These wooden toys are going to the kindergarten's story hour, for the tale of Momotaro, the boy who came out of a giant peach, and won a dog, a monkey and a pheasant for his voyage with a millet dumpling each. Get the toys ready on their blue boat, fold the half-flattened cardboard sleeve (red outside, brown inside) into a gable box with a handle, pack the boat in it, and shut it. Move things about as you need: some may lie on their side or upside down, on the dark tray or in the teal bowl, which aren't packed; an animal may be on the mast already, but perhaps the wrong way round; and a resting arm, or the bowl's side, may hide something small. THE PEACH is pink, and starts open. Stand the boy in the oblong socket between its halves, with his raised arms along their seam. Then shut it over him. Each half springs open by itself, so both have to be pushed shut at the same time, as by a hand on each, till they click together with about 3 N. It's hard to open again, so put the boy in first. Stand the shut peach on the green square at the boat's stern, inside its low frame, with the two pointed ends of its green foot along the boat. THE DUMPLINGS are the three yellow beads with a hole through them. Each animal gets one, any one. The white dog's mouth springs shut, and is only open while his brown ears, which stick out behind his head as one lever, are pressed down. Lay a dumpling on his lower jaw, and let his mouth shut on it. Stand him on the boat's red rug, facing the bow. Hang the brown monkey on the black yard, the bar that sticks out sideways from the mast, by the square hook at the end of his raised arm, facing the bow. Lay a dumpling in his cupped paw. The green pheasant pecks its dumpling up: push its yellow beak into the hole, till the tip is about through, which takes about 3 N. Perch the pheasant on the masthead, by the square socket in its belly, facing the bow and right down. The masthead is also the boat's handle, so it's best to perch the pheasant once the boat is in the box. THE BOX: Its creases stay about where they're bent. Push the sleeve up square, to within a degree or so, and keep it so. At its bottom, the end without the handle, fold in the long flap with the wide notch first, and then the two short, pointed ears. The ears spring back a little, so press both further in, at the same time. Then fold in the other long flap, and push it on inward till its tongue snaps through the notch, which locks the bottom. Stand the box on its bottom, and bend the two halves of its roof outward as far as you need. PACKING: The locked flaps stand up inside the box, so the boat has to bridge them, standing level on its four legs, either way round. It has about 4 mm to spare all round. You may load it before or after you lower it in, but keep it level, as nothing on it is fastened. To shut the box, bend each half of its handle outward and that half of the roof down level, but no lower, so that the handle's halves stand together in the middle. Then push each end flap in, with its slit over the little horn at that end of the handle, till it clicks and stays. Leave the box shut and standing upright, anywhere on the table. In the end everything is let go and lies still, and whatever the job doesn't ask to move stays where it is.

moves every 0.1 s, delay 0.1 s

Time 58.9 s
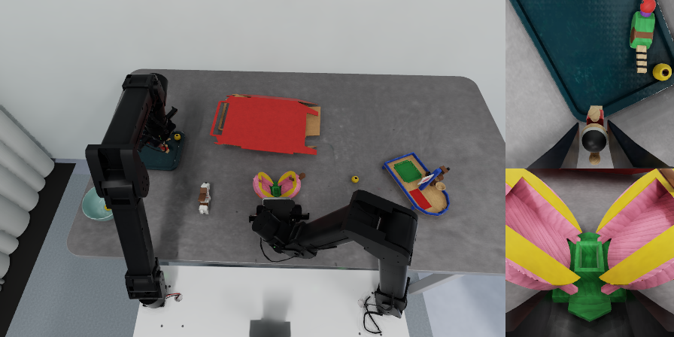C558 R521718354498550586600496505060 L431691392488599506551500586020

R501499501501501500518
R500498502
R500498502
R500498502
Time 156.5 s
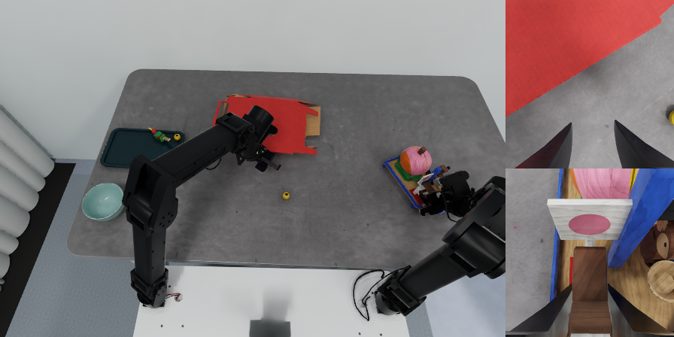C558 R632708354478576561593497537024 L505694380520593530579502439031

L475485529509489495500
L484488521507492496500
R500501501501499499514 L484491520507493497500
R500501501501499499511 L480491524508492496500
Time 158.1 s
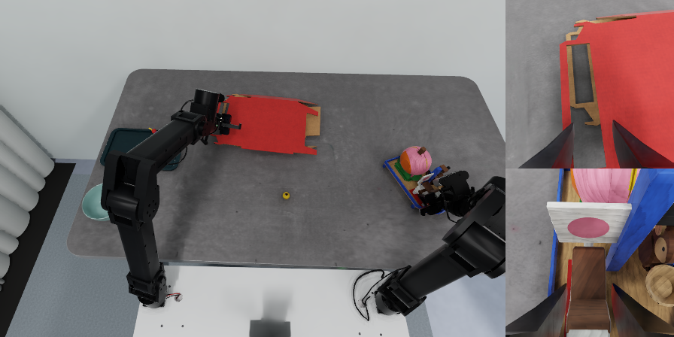C558 R632708355478575562592495538034 L473689415513572568598501479029

L492495511505496499500
L493495509504496499500
L493496508504496499500
L494497508503496499500
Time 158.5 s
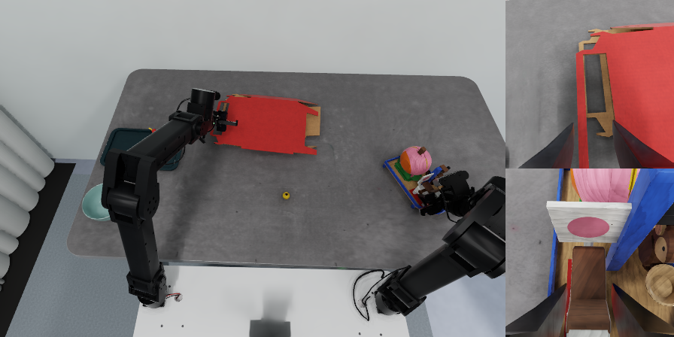C558 R632708355478575562592495538034 L471689417511570571598501483029

L493496509503497499500
L494496508503497499500
L496493507504498499500
L499493505503498499500
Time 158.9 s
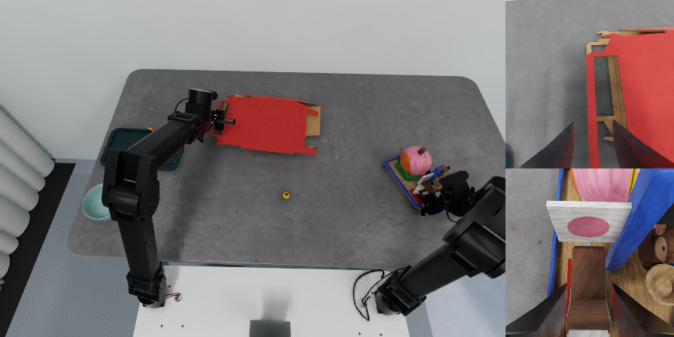C558 R632708355478576562592495538034 L469689419510569572599501485029

L500494503
L499495502
L500495502
L500495503
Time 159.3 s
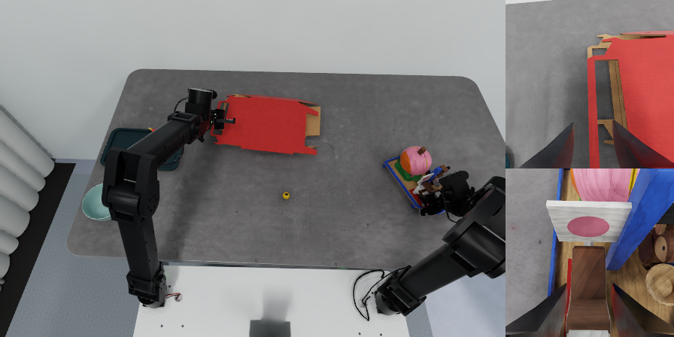C558 R632708355478576562592495538034 L469689420510569572599501486029

L500495502
L500495502
L500496502
L500495502
L500495502
L500496502
L500495502
R503488491 L500495502
R507476482 L500496502
R508456481501500500505 L500495502
R505443485502499500505 L500495502
R486443496500497501509 L500495502
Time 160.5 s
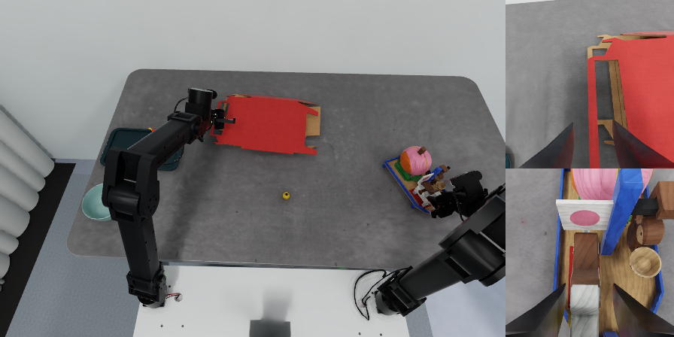C558 R636695348480577560593495538038 L469689420510569572599501486029

R471450504498495502506 L500495502
R462471508495495502500 L500496502
R462489507494497502500 L500496502
R463497508494497501500 L500497501
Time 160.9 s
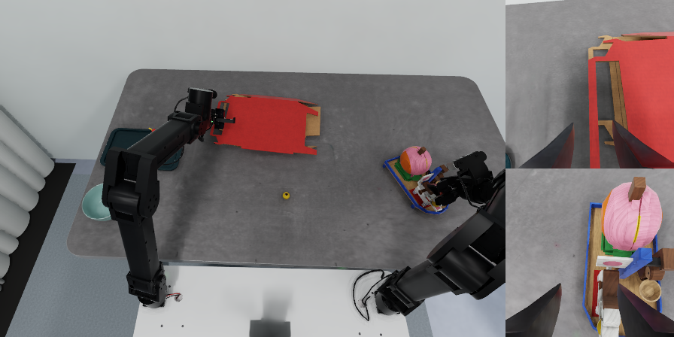C558 R623683351474580554589498545043 L469689420510568572599501486029

R476497507497499500500 L500497501
R477496508498499500500 L500497501
R472496510497498499500 L500497501
R466495512497497499500 L500497501
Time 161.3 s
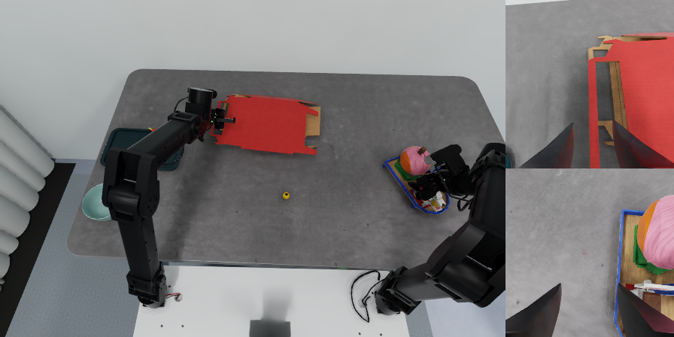C558 R612684354471584547587502550043 L469689420510568572599501486029

R477495509 L500497501
R477494510500500498500 L500497501
R472494512500499498500 L500497501
R465494514500498498500 L500498501
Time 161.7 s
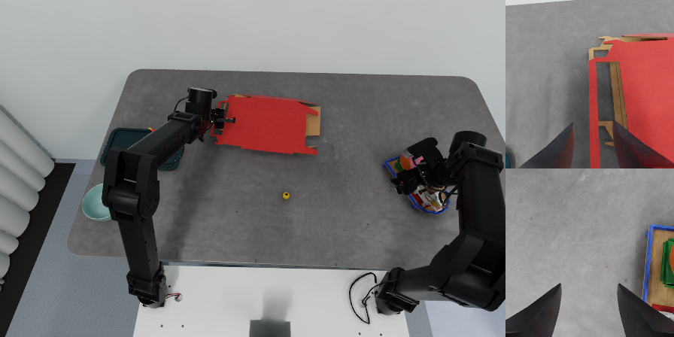C558 R600684357471586541584503553043 L469689420509568573599501487029

R477494511
R477494511502501499500
R472494513502500499500
R465493515502499499500
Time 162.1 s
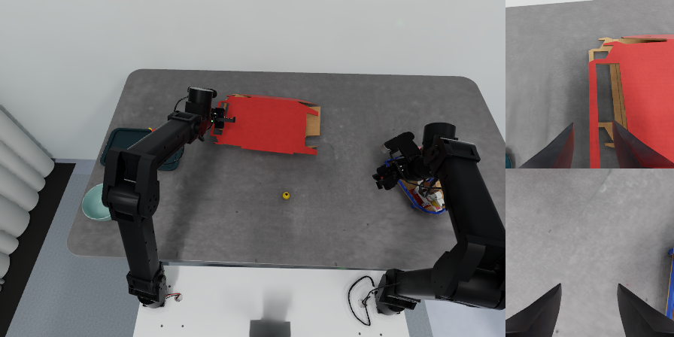C558 R589684360472588538583502556043 L469688420509568573599501487029

R477494512
R477494512502501499500
R471495513502500499500
R464495515503499500500
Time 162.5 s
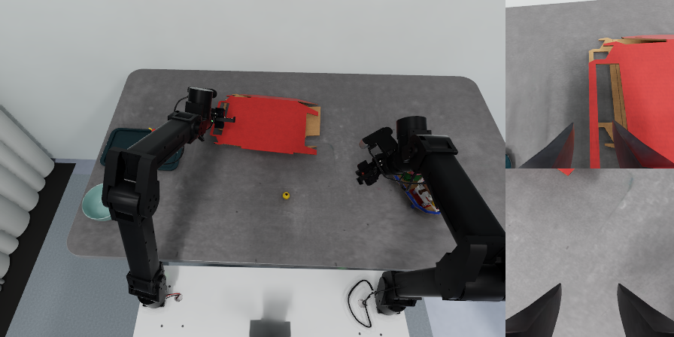C558 R578684363473589536581501558043 L469688420509568573599501487029

R476494512504501501500
R476497510504501501500
R470500509504500501500
R462502508504499502500
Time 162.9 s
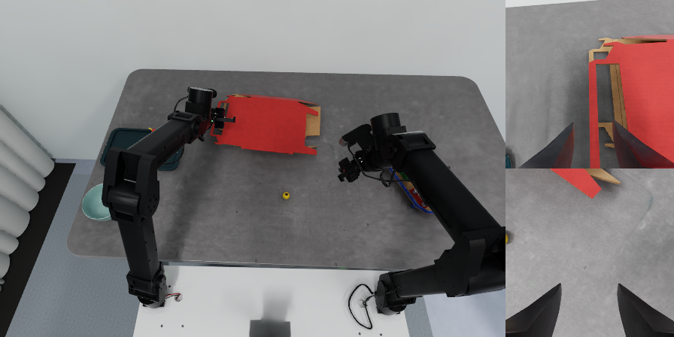C558 R567685365473589537580499560043 L469688420509568573599501487029

R475499508504501502500
R477503504505501502500
R473508499505501502500
R466511496505499502500
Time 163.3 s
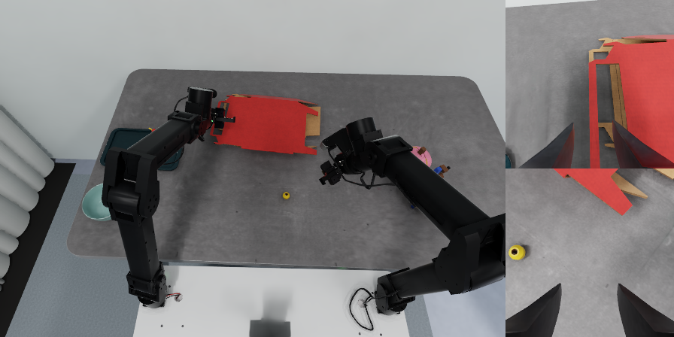C558 R556690364473589537579498561043 L469688420509568573599501487029

R477503502505500503500
R480506499505501503500
R478512494505501504500
R474515490505500504500
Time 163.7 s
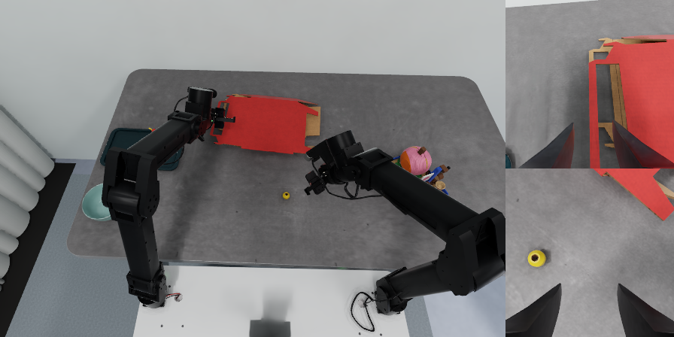C558 R547697360472588538577498563043 L469688420509568573599501487029

R480506497505501504500
R483503500506501504500
R485503500505501504500
R485504498504501504500
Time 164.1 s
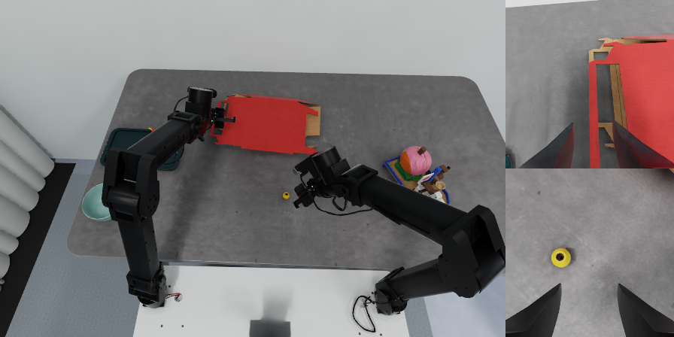C558 R541702356470587540577497564043 L469688420509568573599501487029

R487502500504501504500
R489501501504501504500
R491499503504501503500
R491498503503501503500
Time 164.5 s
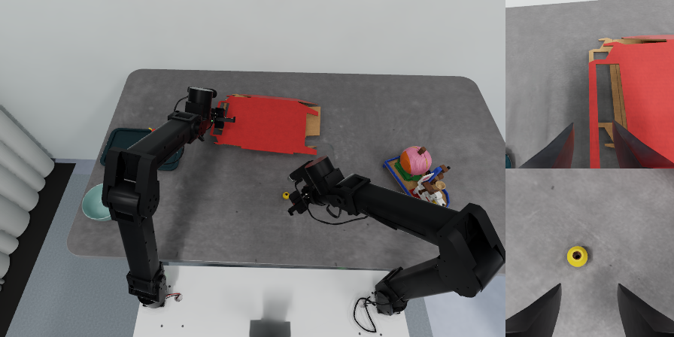C558 R538705354468585541577497564043 L469688420509568573599501487029

R492498503503501503500
R492498503503501503500
R492498503503501503500
R493496504503501503500
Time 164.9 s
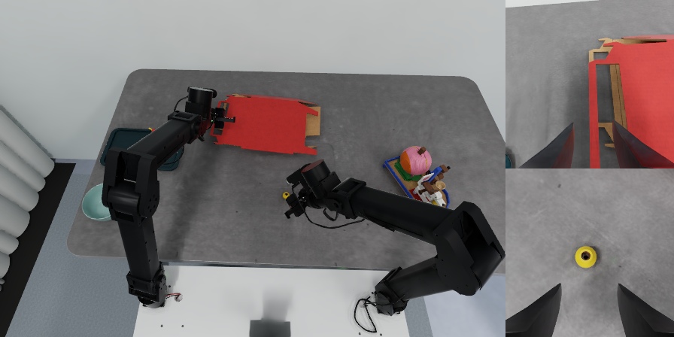C558 R536707353468585542576497565043 L469688420509568573599501487029

R496495505503501503500
R497494506503501503500
R497493506503501502500
R496493506503501502500
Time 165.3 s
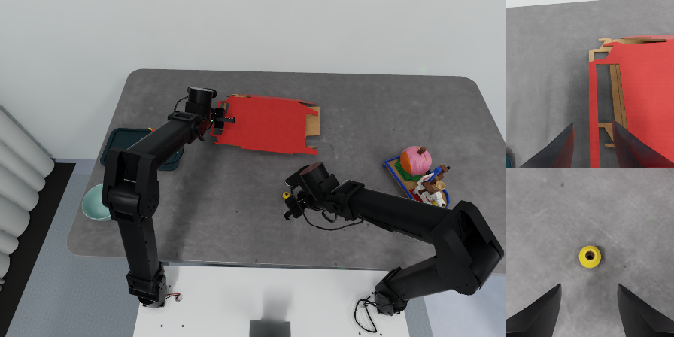C558 R536708352468585542576497565043 L469688420509568573599501487029

R497493506502501502500
R497493506502501503500
R497493505502501503500
R497494504502501502500
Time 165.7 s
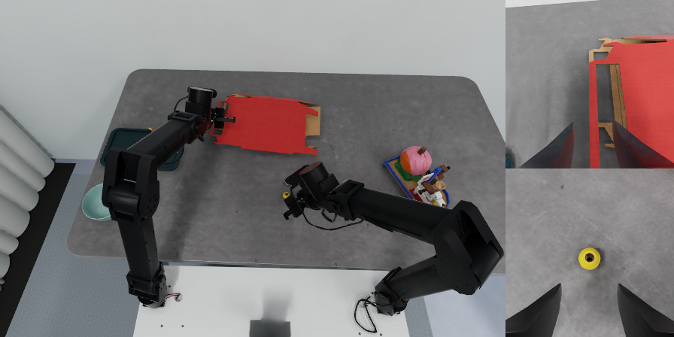C558 R535707353468585542577497564043 L469688420509568573599501487028

R497494505502501502500
R498494505502501502500
R498494505502501502500
R498494505502501502500
R497494505502501502500
R497494505502501503500
R498495504
R498495504
R498495504
R498494504
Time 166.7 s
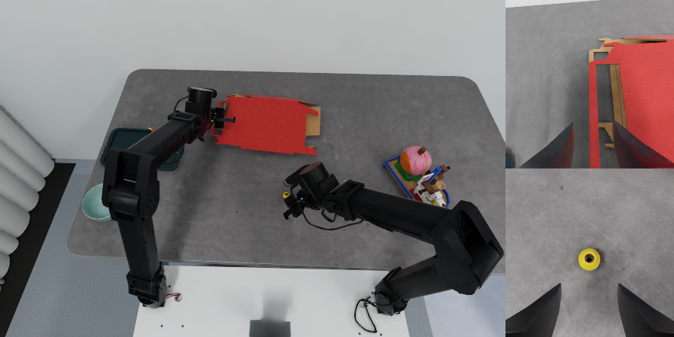C558 R535707353467584543577497564043 L469688420509568573599501487028

R497494504
R498495504
R498495504
R497494504
R497494504
R497495503
R497495503
R498495503
R498495503
R497495503
R497495503
R497495503
R497495504
R497495504
R498496503
R498496502
R498496502
R498496503
R499496503
R498496502
R499496502
R499496502
R498497502
R499497502
R499497502
R499497502
R493509508501500501495
R488520514501500501495
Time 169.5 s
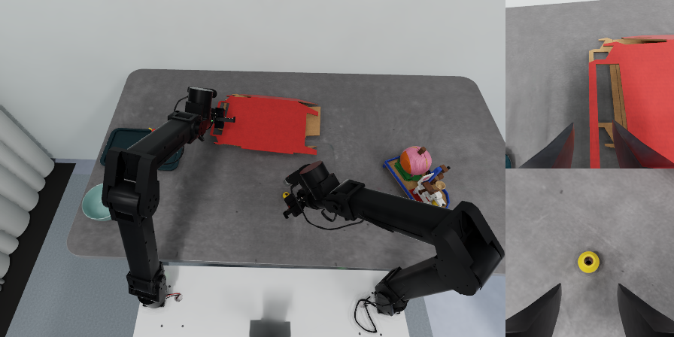C558 R535708354467584544577497564042 L469688420509568573599501487028

R488523516501500501495
R490518516
R492511513
R493507509
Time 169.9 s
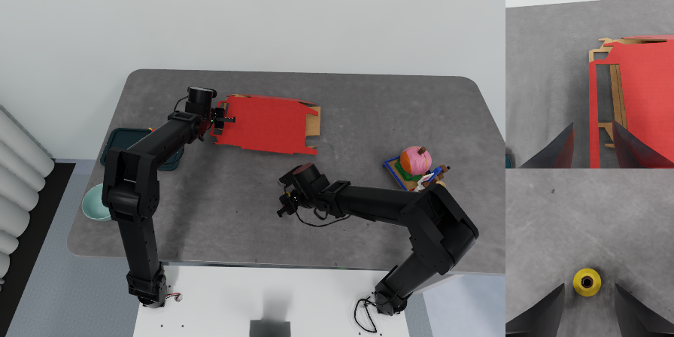C558 R532716359467584544578497563037 L469688420509568573599501487028

R495503505
R497500503
R498499501500500500473
R498499501500500500473
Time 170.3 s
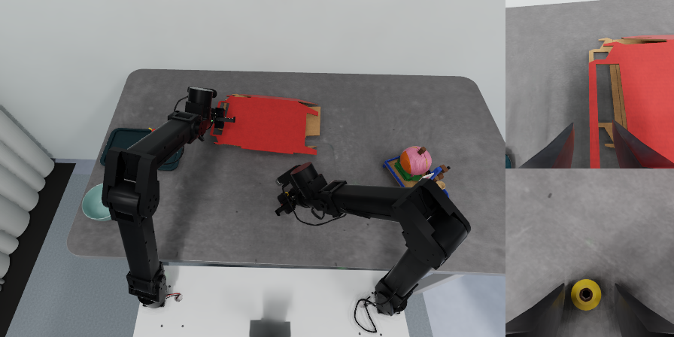C558 R531717360467583544578497563026 L469688420509568573599501487028

R500500501500500500485
R500502500500499500490
R500501500500500500490
R499501500500500500490
R500491500
R500481500
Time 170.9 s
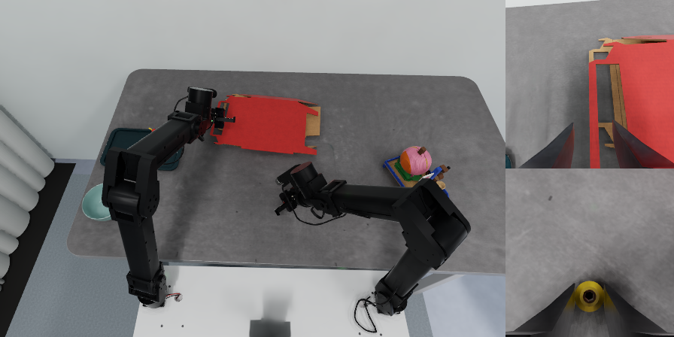C558 R531716360467584544578497563021 L469688420509568573599501487028

R499474499
R498473498
R500485497
R501496498
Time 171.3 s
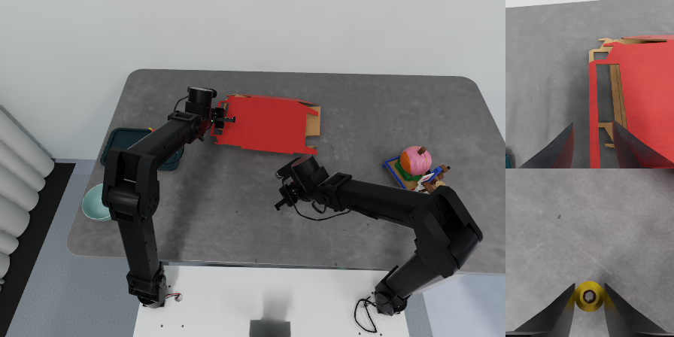C558 R530707360466583545577498564021 L469688420509568573599501487028

R501501499
hold
hold
hold
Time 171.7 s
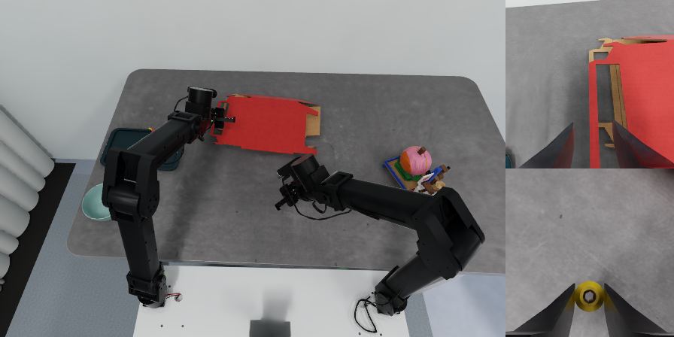C558 R530707360466583544577498564021 L469688420509568573599501487028

R513494495
R526489490499501498490
R533486487498501497490
R523491489498500497490
R523492487498500498490
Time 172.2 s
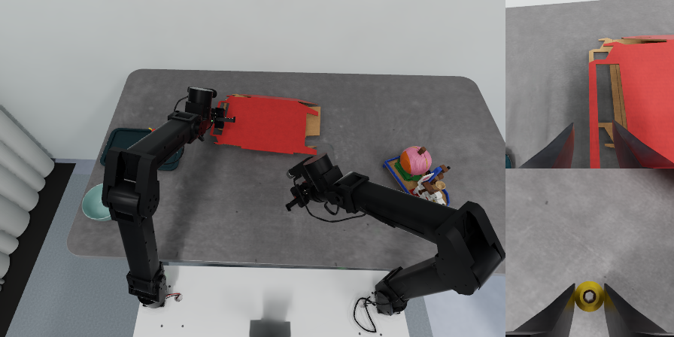C558 R540702356470585544579496561021 L469688420509568573599501487028

R528490485498500498490
R533486484498500498490
R522491488
R522492487498499498490
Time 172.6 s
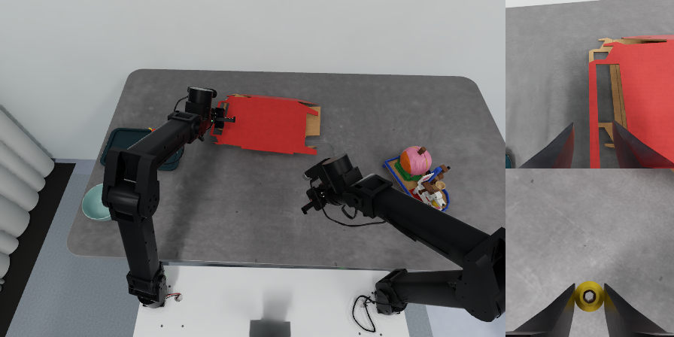C558 R550698351472586543580495560021 L469688420509568573599501487028

R526490485498500498490
R532486484
R522492488498499499490
R523493490497499499490
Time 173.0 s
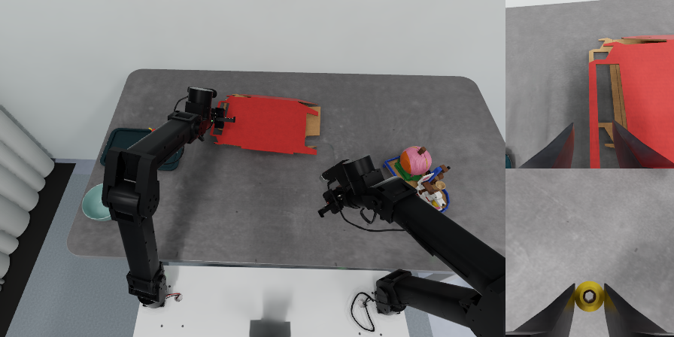C558 R560693347475587543581494558021 L469688420509568573599501487028

R528492490497500500490
R534488490
R522492491499499500490
R522495494498498500490
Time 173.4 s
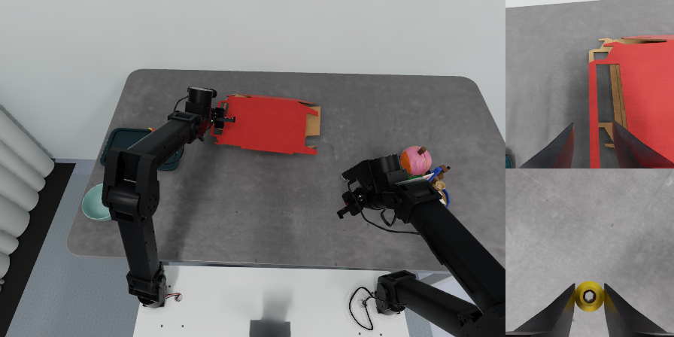C558 R571690344477588541582495556021 L469688420509568573599501487028

R529495498498499500490
R535493499498500500490
R522495498
R521498500
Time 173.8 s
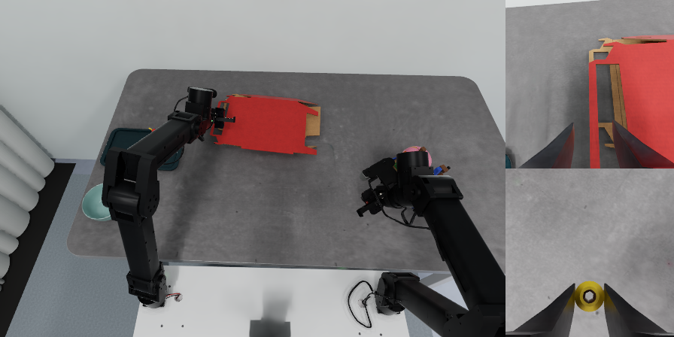C558 R583688343479589539584496554021 L469688420509568573599501487028

R527498503499499501490
R533498506
R521498504
R521498504500498502490
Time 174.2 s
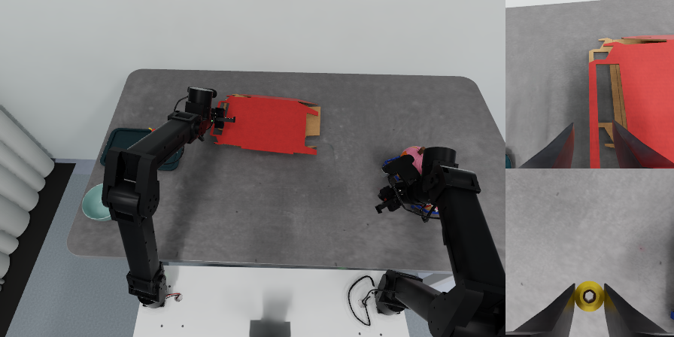C558 R595688345480590538585496553021 L469688420509568573599501487028

R527498506501500503490
R533499508
R520498505501499502490
R520498505502499503490
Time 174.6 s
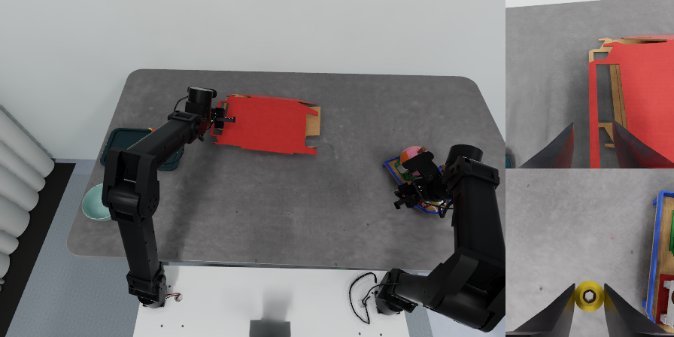C558 R607688347480590539586497550021 L469688420509568573599501487028

R526498507502500504490
R533499509502501503490
R520498506502500503490
R520498505503500503490
